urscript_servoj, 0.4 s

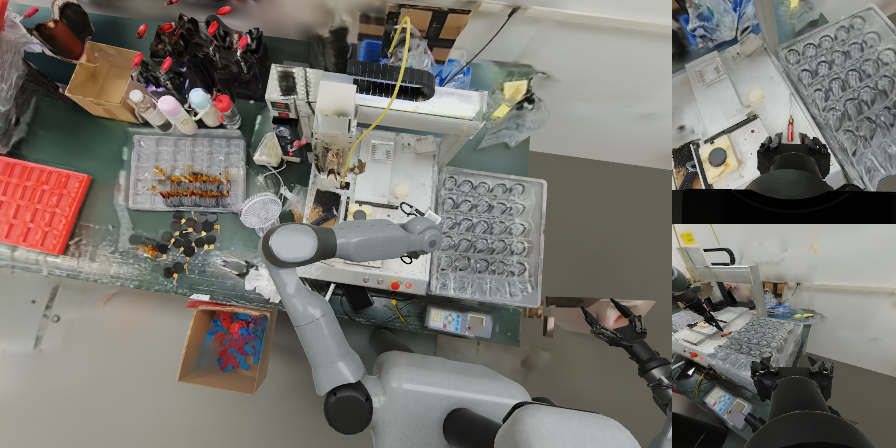R joints 41 -56 -66 123 56 -32 -52, 288 -456 352, 75 32 -58, 37 -93 -3, 89. L joints 138 58 -92 -109 -147 33 -52, 440 46 205, 24 -12 -96, -46 -89 0, 41. Camera 222 274 1334, 18 3 -98, 15 -99 0
servoj([0.7091, -0.9689, -1.1489, 2.1411, 0.9769, -0.5527, -0.9082]) # right
rq_move(0) # right
servoj([2.4005, 1.0134, -1.6054, -1.8981, -2.5725, 0.5789, -0.9065]) # left
rq_move(137) # left

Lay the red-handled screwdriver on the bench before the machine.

servoj([2.3863, 1.0415, -1.5742, -1.8879, -2.5856, 0.5584, -0.8981]) # left
rq_move(140) # left
